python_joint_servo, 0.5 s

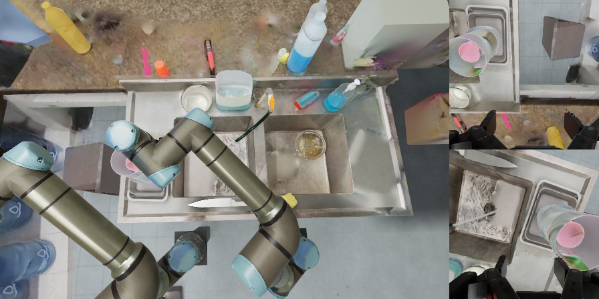R joints 136 -63 45 -81 -93 32, 408 339 716, 14 8 -99, -26 97 4, 65. L joints 132 -86 58 -81 -107 40, 374 662 862, 42 0 -91, 0 100 0, 87. Camera 188 77 1575, 24 -1 -97, -2 -100 0
right.servo_j([2.365, -1.098, 0.782, -1.418, -1.628, 0.550])
right.gripper.move(0.065)
left.servo_j([2.301, -1.504, 1.010, -1.413, -1.868, 0.697])
left.gripper.move(0.087)

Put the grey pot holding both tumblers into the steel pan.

right.servo_j([2.269, -1.259, 0.996, -1.472, -1.613, 0.453])
right.gripper.move(0.088)
left.gripper.move(0.088)
